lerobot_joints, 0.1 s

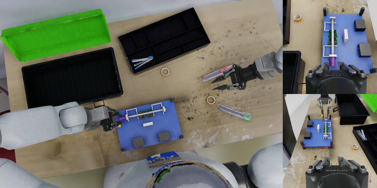R joints -13 8 -61 98 34 13 -52, 305 -271 162, 1 71 -70, 100 -2 0, 21. L joints -14 -39 109 -111 -48 14 7, 273 91 59, 0 -50 -87, -100 -1 0, 25. Camera 95 49 1343, 20 -4 -98, -21 -98 0
{"right_j1.pos": -12.6, "right_j2.pos": 7.7, "right_j3.pos": -61.1, "right_j4.pos": 97.6, "right_j5.pos": 34.4, "right_j6.pos": 13.2, "right_j7.pos": -52.1, "right_grip.pos": 21, "left_j1.pos": -14.4, "left_j2.pos": -39.1, "left_j3.pos": 109.0, "left_j4.pos": -111.2, "left_j5.pos": -48.1, "left_j6.pos": 13.9, "left_j7.pos": 7.3, "left_grip.pos": 25}

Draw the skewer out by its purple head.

{"right_j1.pos": -12.6, "right_j2.pos": 7.7, "right_j3.pos": -61.1, "right_j4.pos": 97.6, "right_j5.pos": 34.4, "right_j6.pos": 13.2, "right_j7.pos": -52.1, "right_grip.pos": 20, "left_j1.pos": -13.7, "left_j2.pos": -39.7, "left_j3.pos": 108.9, "left_j4.pos": -110.5, "left_j5.pos": -48.0, "left_j6.pos": 13.5, "left_j7.pos": 6.9, "left_grip.pos": 27}
